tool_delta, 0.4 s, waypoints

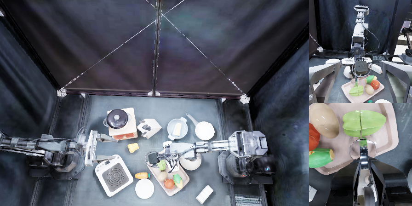R 120 1157 235, 1 100 0, -21 1 98, 10. L -148 928 235, 100 -2 -2, -3 -9 -100, 63. Camera 1229, 3 90 44, 100 -3 0

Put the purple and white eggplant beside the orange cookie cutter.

R499500480500500500490 L500500500500500500500
